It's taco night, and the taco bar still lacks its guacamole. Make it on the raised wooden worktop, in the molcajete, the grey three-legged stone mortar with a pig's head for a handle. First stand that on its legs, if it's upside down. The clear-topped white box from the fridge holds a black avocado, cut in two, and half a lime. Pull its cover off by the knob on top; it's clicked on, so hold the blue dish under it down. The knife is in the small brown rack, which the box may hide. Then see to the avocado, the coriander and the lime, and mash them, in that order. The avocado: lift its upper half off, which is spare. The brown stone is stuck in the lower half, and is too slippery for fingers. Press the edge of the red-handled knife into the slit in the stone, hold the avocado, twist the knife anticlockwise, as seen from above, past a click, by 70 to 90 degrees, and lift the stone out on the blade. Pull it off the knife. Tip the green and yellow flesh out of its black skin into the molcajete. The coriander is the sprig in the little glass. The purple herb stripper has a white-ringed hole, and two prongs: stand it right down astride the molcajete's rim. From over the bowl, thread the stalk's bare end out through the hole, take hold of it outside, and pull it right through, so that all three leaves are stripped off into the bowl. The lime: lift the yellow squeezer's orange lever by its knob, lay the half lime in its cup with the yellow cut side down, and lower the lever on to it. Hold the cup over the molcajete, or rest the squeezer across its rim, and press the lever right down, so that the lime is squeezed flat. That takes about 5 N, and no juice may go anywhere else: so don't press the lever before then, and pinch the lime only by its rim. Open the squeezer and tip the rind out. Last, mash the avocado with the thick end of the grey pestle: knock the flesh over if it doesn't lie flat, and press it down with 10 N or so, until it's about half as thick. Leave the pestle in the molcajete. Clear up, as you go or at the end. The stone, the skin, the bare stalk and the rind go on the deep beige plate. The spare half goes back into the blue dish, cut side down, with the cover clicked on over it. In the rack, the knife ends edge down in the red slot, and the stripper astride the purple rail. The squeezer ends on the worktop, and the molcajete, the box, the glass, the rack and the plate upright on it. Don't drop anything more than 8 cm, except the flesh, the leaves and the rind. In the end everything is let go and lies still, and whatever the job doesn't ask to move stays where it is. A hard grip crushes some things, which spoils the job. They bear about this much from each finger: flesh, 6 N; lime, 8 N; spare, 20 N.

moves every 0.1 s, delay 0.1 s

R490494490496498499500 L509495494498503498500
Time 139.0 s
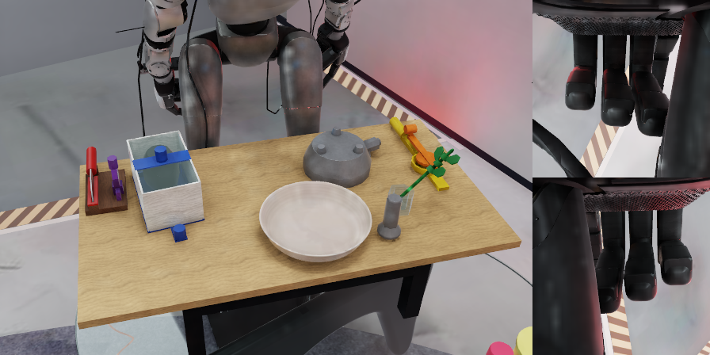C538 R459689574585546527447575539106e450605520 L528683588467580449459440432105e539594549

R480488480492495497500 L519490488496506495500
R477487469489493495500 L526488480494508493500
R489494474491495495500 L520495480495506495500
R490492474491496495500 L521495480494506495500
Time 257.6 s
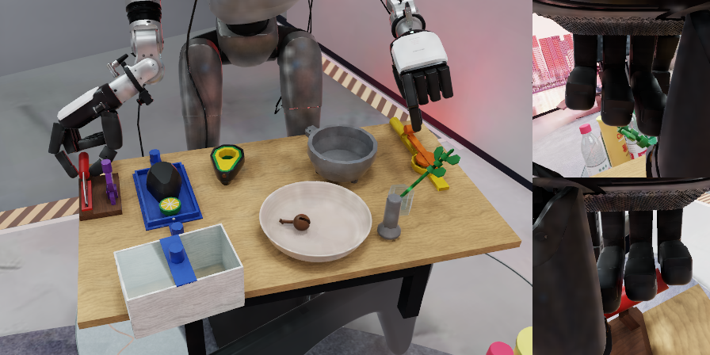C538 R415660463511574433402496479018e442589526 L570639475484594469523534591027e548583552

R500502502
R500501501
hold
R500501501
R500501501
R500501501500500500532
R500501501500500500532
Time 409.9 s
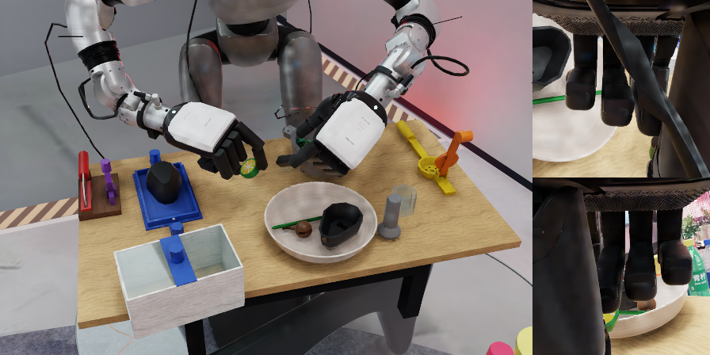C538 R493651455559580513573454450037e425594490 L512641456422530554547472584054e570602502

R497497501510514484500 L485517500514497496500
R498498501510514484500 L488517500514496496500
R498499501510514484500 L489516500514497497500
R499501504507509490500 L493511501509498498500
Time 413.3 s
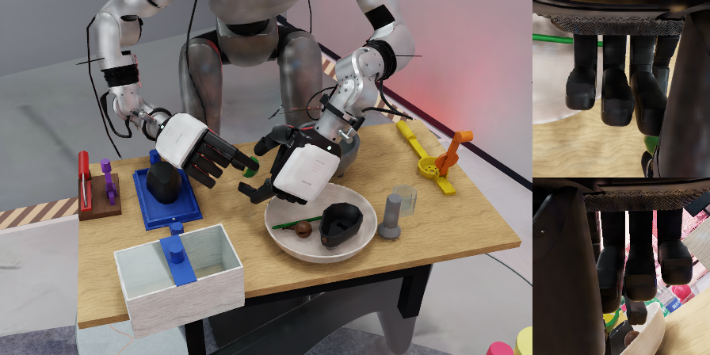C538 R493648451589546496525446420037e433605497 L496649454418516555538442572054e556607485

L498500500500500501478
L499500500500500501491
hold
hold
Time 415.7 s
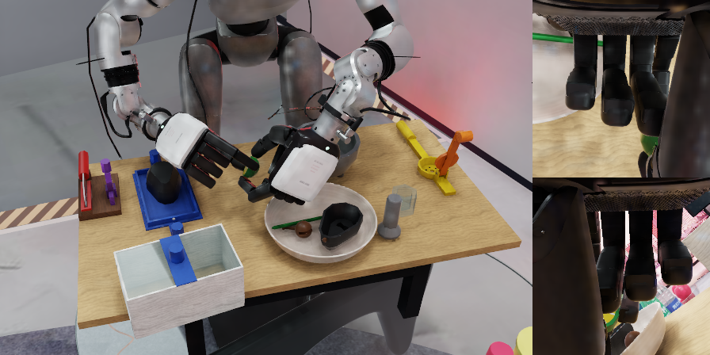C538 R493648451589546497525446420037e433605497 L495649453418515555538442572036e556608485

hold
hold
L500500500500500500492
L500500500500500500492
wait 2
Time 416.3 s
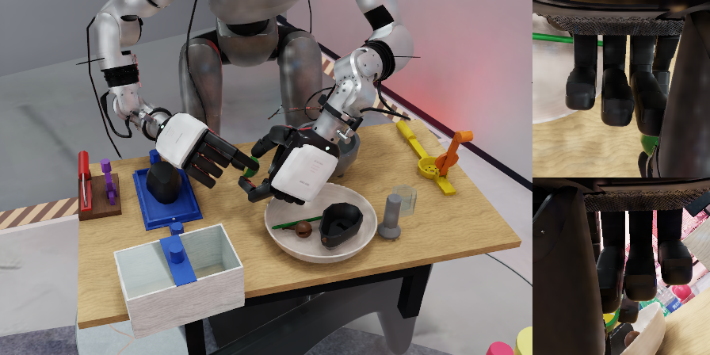C538 R493648451589546497525446420037e433605497 L495649453418515555538442572036e556608485

hold
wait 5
R500500500500500500528
R500500500500500500528
R500500500500500499514
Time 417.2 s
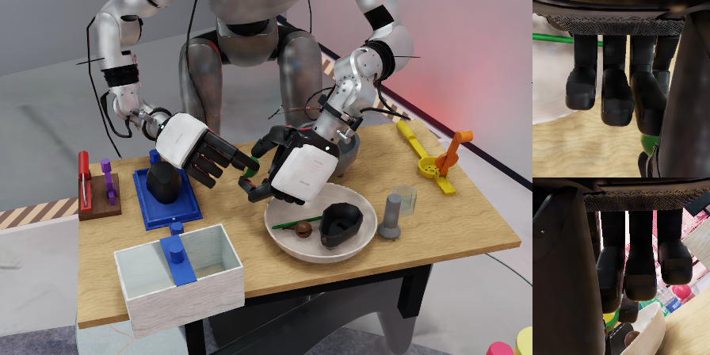C538 R493648451589546497525446420047e433605497 L495649453418515555538442572036e556608485

R500500500500500499506
R500500501500500500505
R500501501500500500505
R500500500500500500505
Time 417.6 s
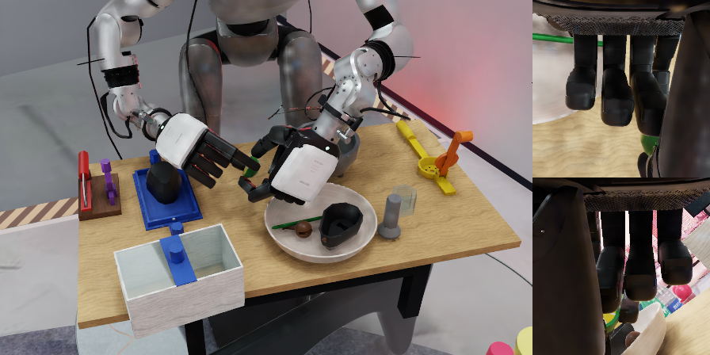C538 R493648451589545497524446420048e433606497 L495649453418515555538442572036e556608485

R500500500500500500505
R499500500500500500505
R499500500500500500505
R500500500500500500505
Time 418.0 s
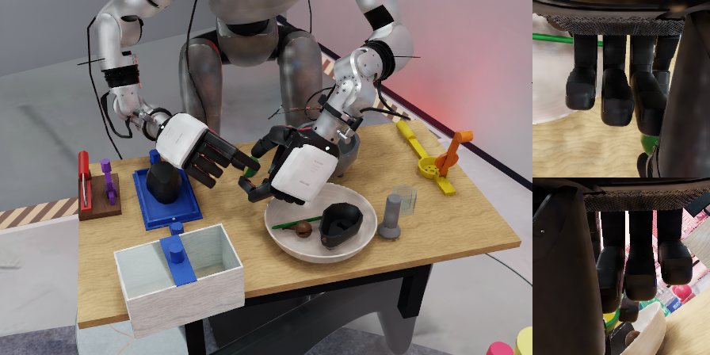C538 R493648452589545496524446420048e433605497 L495649453418515555538442572036e556608485

R500500500500500500505
R500500500500500500505
R495498500500500500511
R490496501500500500511
R486494501500500500514
R484493500499501500512
R488494499499501500508 L510495502499500500500
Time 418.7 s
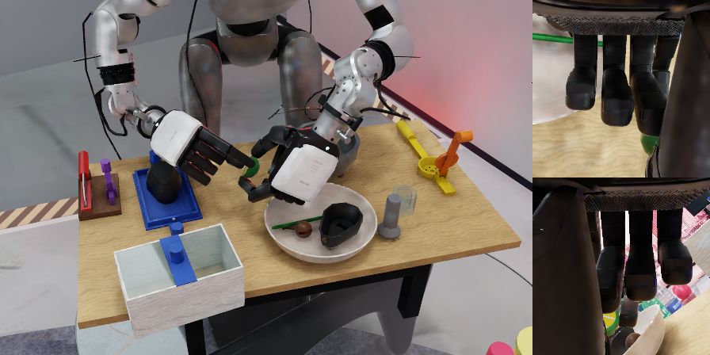C538 R489647452589545497525446420061e431604497 L495649453418515555538442572036e557607486

R492496498499501500505 L521491505497500499500
R496498499500500501505 L524490503491502499500
R496499499 L519491498485504499500
R496498498 L514493495481505499500
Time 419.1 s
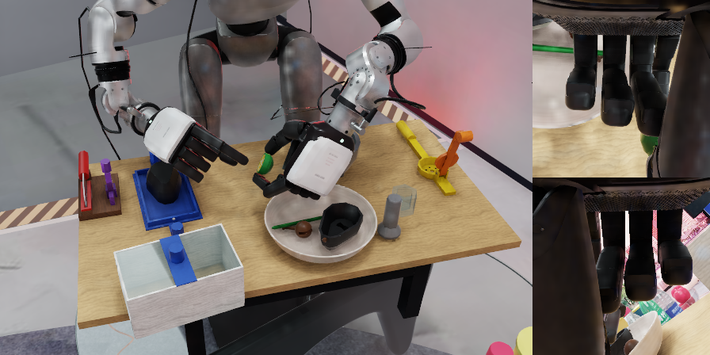C538 R487646453589545497524446420062e430603497 L502647455419520555537445575036e561606489

R496498497 L515495493479504497500
R496498498 L516496491478503496500
R496498498 L516496490478503496500
R496498498 L516496491479503495500
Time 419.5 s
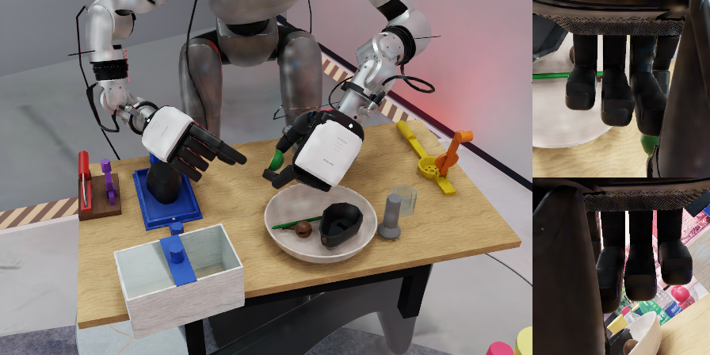C538 R487646453589545497525446420062e430602497 L507647455422533554540461583035e566605496

R495498498 L517496491479503494500
R495498497 L519496492478502494500
R495498497e501501504 L519496492478501493500
R495498497e501501504 L519495492478501493500
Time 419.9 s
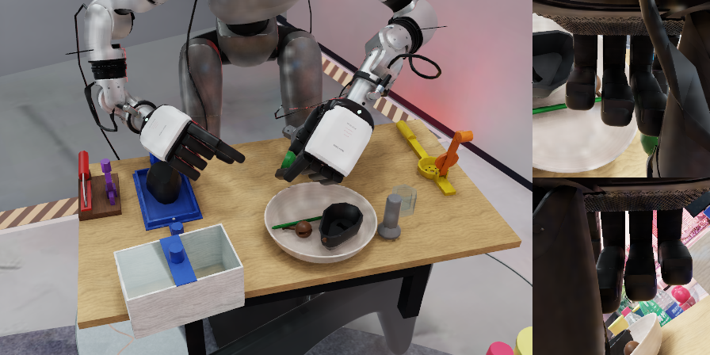C538 R486645452589545497525446420062e430601497 L513647454427550546541479589035e570602505

R495499498 L519495492478501492500
R495500500 L521495494479501491500
R495500500 L521495495479500490500
R495499499 L522495495479500490500
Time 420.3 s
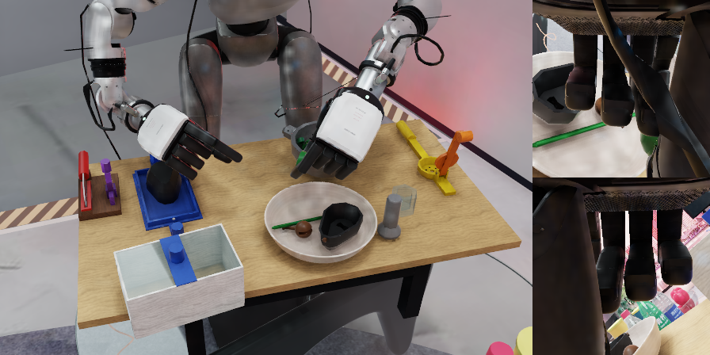C538 R485644452589545497524446420062e430601498 L519647454431563535540493591035e572599512

R495499498 L522495496479500489500
R495498498 L523496497480500488500
R495498498 L524495497480499487500
R495498498 L525496498481499487500
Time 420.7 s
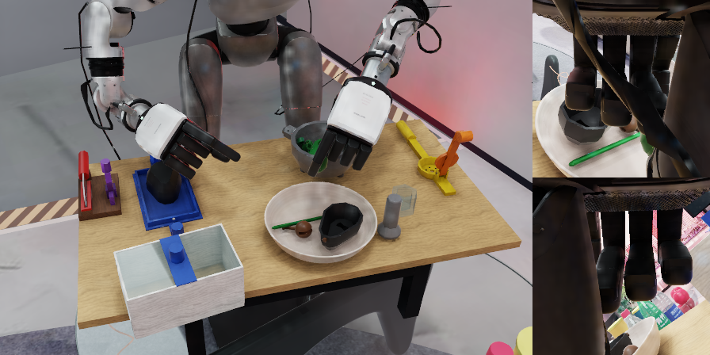C538 R484644452589545497525446420062e429601497 L526647455439577520539507592035e574594521

R495498497 L525496500482499486500
R495498497 L525497501483499485500
R495498498 L526497502483499484500
R495498498e501501504 L527497503484499483500
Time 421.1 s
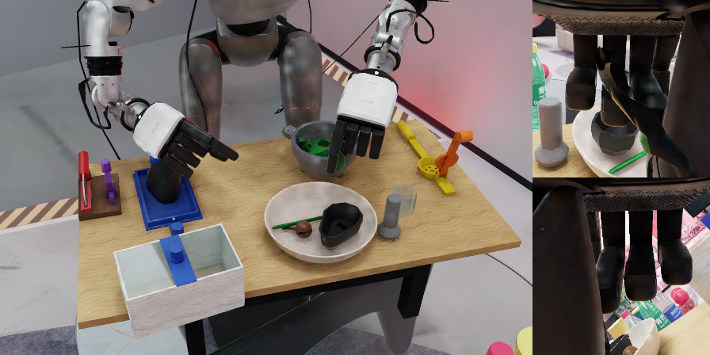C538 R483643452589545497525446420062e429600497 L535648457453588502539518590035e573589529

R495498497e502501504 L527498505485499483500
R495498498 L529500507486499482500
R495500499 L529501509487499482500
R495500499 L528502511488500481500
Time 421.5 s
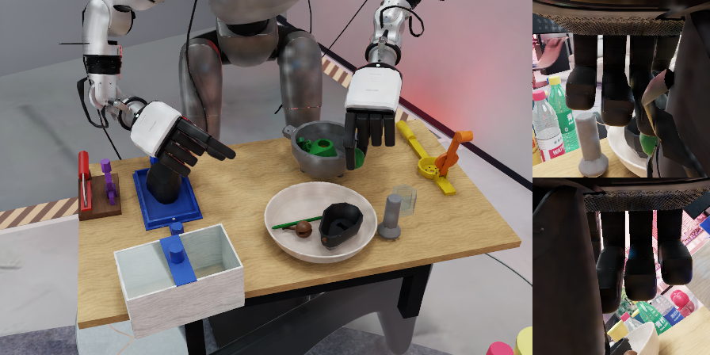C538 R482643452589545497525446420062e429600498 L544648459471595487542525588035e571586534

R495499498 L526502512490500481500
R494499498 L526503514491501480500
R494499498 L526503515491501480500
R494499498 L526505517492502479500
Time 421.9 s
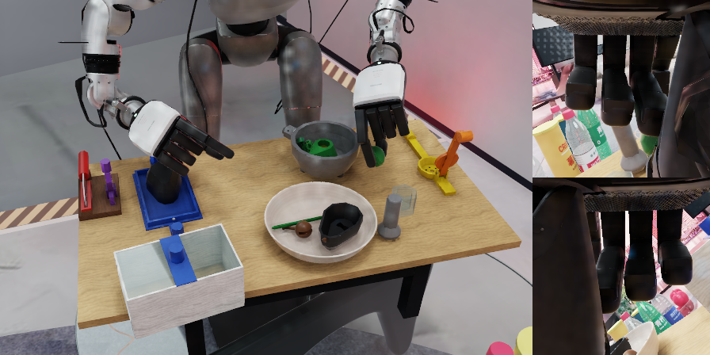C538 R481642452589545497524446420062e429600498 L553649462491596475546526585035e568586538

R495499498 L525505518494502479500
R495499498 L524506520495503479500
R494498498 L524506521496503480500
R494498498 L524507522496503479500
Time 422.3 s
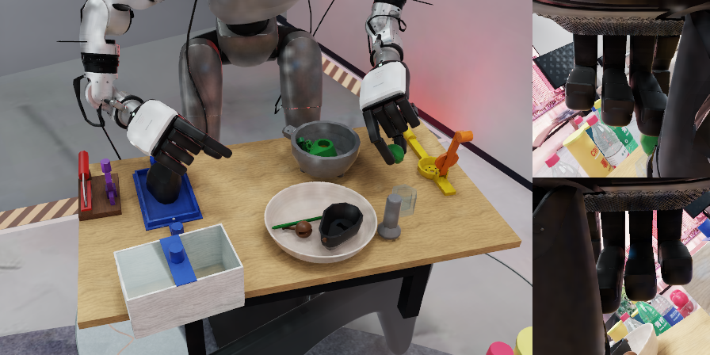C538 R481642452589545497525446420062e429600498 L562650466510594468551522583035e565587541

R494498498 L524508523497504479500
R495499497e502502503 L523509523498505479500
R494499497e502502503 L522509523500505479500
R494499498 L521509523500505480500
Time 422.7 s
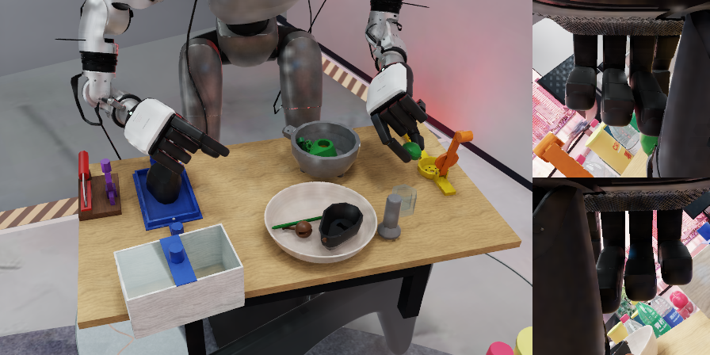C538 R480641452589545497524446420062e428599498 L570652471530588463557514581035e562590542

R495499499 L518508521501505482500
R496500499 L515508519501505485500e502505495
R496500498 L509506515502504491500e506501495
R496500498 L507506515502503493500
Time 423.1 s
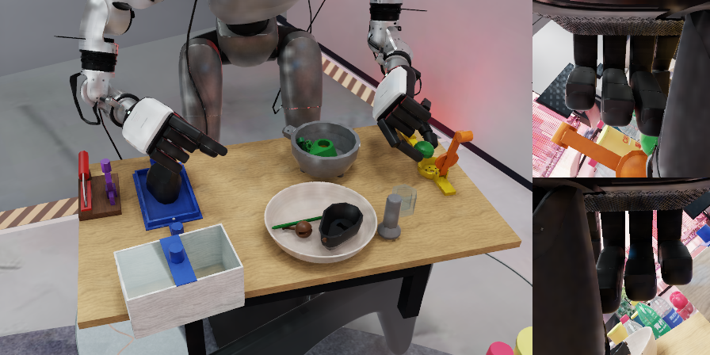C538 R479641452589545497525446420062e429599499 L577654475545579459563505577035e560593541

R496500498 L507507517503501494500
R496499497 L507506515503502493500
R497500498 L507506515503502493500
R498499499 L507505514503502493500
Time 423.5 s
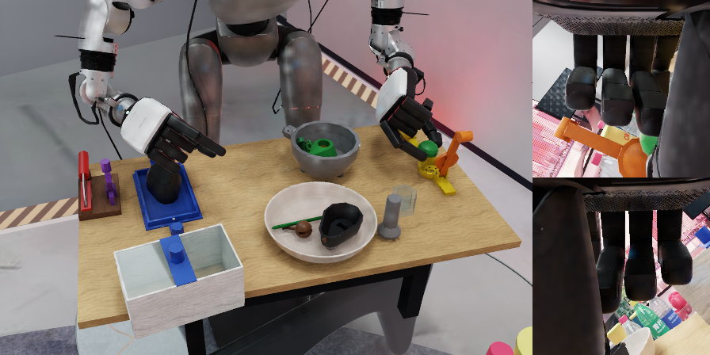C538 R478641452589546497525446420062e429599499 L579655477549577458564501577035e560595540

R498499499 L507506514502502493500
R498499499 L506505513502502494500
L504505512503501496500e503500498
L503503512503501497500e505496499
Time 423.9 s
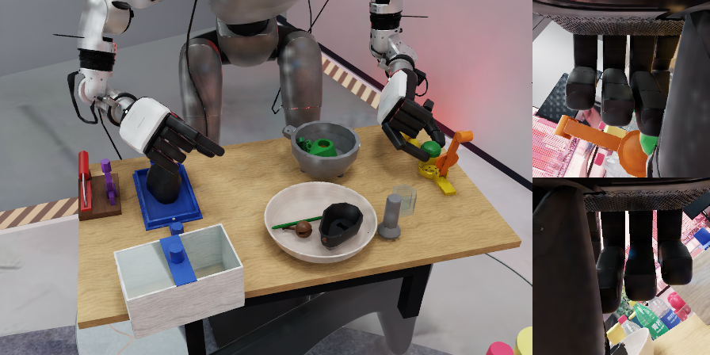C538 R478641452589546497525446419062e428599499 L581656478552574457565499576035e559596539

L501503511503501498500
L500504511504500499500
L499504510504501499500
L499503509503501499500
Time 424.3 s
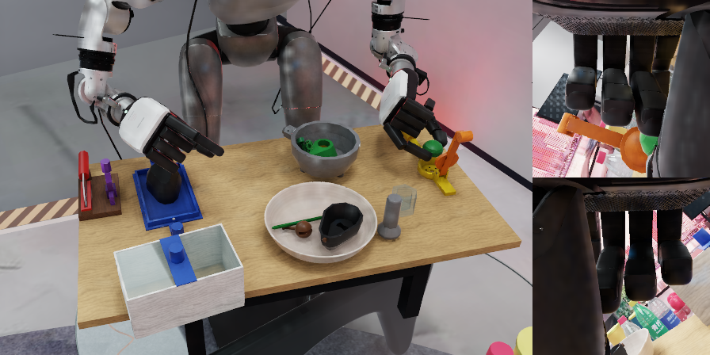C538 R478641452589546496524446419062e428599499 L582656479553573457565497576035e560596539

L499503507
L499502505
L500502504
L500500502
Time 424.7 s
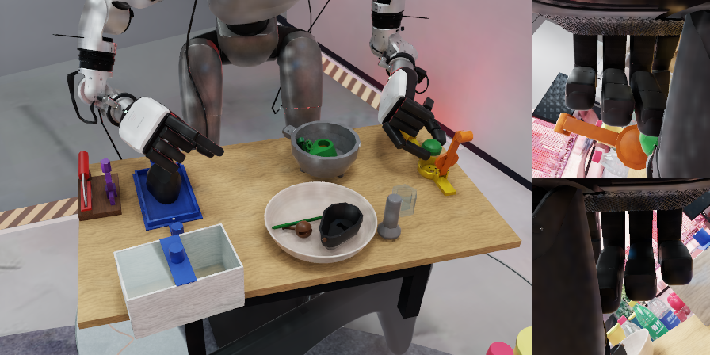C538 R477641452589546496524446420062e428599499 L581656480553574458565496576035e560596539

hold
hold
hold
hold
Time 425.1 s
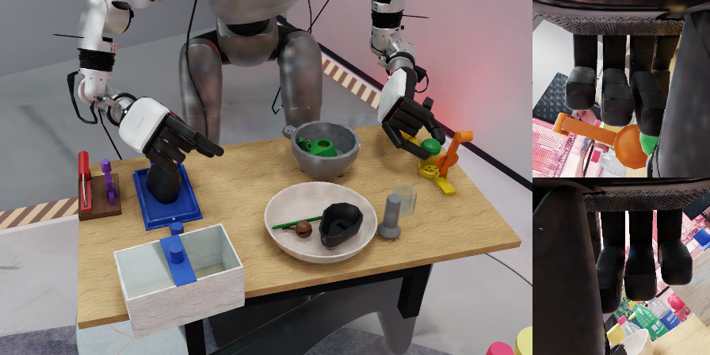C538 R477641452589546496524446420062e428599499 L581656481553574459565495575035e560596539

L503505498
L506510497
L506511499
L506511501
L504510501
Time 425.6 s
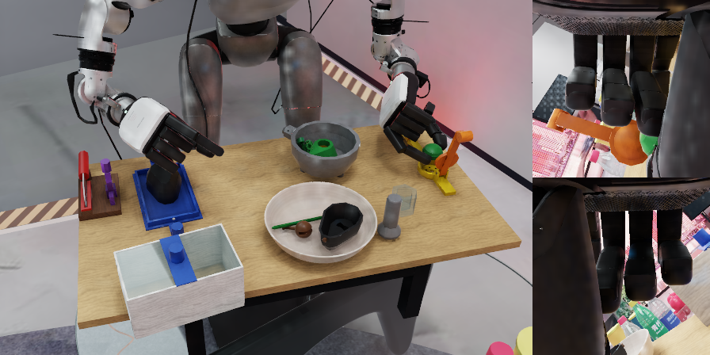C538 R477641452589546496524446420062e428599499 L582659479553573458566496575035e560599537

L504511500
L504508501
L503508502
L503508501
